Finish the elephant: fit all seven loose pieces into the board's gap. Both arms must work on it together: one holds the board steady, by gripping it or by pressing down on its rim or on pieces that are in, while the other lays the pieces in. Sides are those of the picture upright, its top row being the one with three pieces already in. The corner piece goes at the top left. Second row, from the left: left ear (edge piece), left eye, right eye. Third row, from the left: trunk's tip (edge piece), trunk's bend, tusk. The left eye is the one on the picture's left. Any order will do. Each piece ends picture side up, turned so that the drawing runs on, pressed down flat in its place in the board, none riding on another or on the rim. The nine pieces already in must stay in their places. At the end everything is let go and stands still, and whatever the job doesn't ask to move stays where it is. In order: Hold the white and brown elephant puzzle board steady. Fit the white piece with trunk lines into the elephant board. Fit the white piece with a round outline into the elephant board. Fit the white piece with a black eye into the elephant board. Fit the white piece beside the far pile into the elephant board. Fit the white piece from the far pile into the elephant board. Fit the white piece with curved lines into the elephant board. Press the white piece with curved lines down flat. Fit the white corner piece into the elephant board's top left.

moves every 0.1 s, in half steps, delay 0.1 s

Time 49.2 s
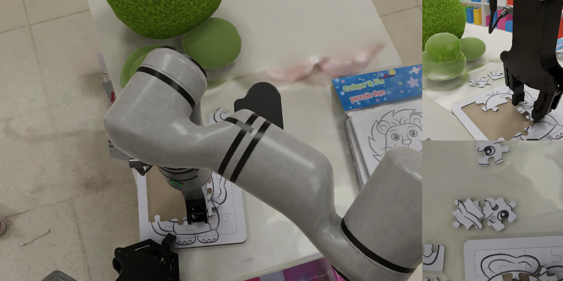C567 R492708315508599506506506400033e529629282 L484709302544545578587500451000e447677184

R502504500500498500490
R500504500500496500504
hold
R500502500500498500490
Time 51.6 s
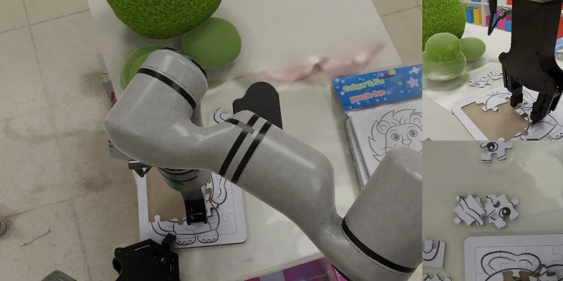C567 R491709315507600507508506401033e530630282 L484709302544545578587500451000e447677184

Re496494498
R500500498498500500504e496494498
Re496492498
R498498502500500500490
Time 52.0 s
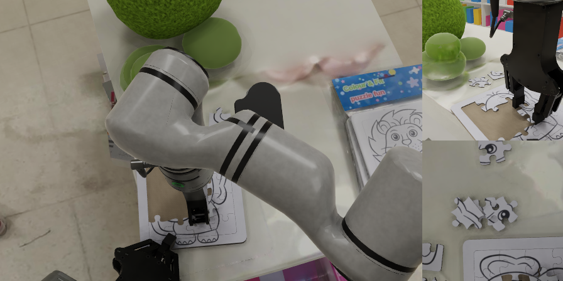C567 R492709314508600506508505400033e530630282 L484709302544545578587500451000e447677184

hold
R500498500500500500504
hold
R502502500500500500490
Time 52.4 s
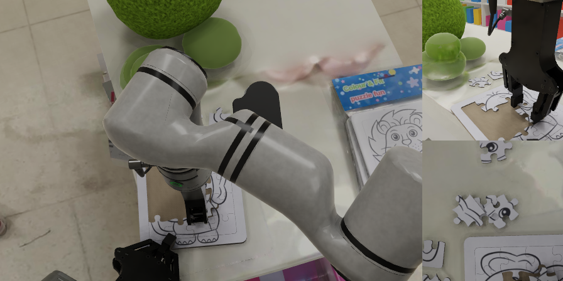C567 R492709315508600506508506401033e529629282 L484709302544545578587500451000e447677184

hold
R502500500500500500504
hold
R500500500500500500490
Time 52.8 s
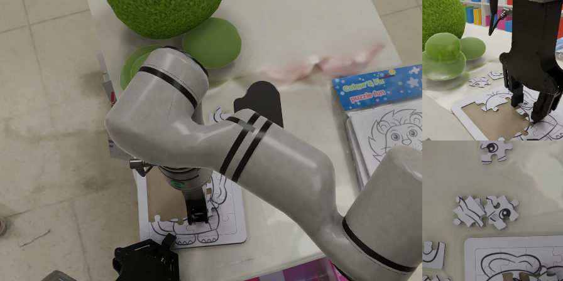C567 R492709315507600506508505401033e530630283 L484709302544545578587500451000e447677184

hold
R498500500500500500504
hold
R498498500500500500490
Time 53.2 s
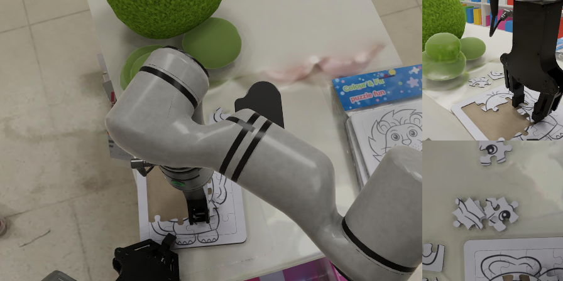C567 R492709315508600506508505400033e530629282 L484709302544545578587500451000e447677184

hold
R498500500500500500504
hold
R500500500500500500490
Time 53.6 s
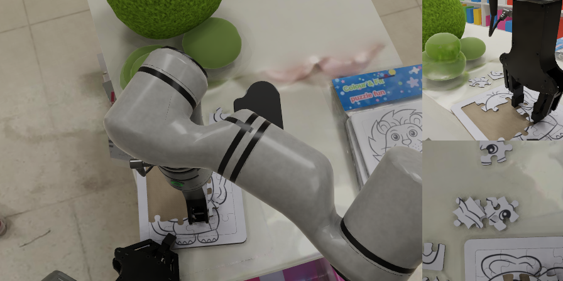C567 R492709315508599506508505400033e529629282 L484709302544545578587500451000e447677184

hold
R500500500500500500504
hold
R502500500500500500490
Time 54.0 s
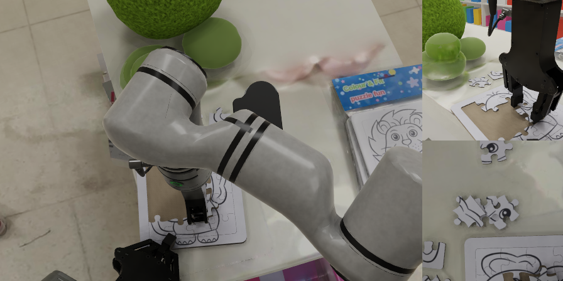C567 R492709315508599506508506400033e529629282 L484709302544545578587500451000e447677184

hold
R502502500500500500504 L500502498
hold
R502500500500500500490
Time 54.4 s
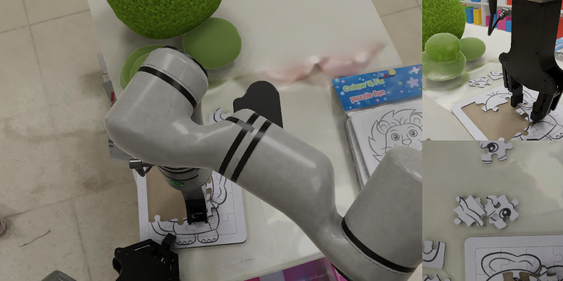C567 R492709315507600506508506401033e530629282 L484709302544544578587500451000e447677184

hold
R500500500500500500504
hold
R500500500500500500490
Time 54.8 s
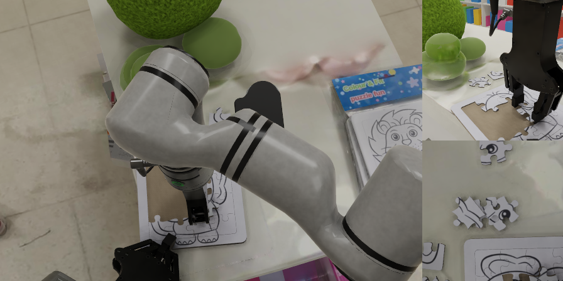C567 R492709315508600506508505400033e530630283 L484709302544544578587500451000e447677184

hold
R498500500500500500504
R498500500500500500514
R498500500500500500507
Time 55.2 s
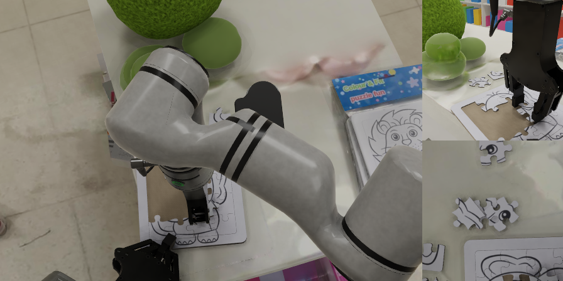C567 R492709315508600506508505400035e530629282 L484709302544544578587500451000e447677184

hold
hold
hold
hold
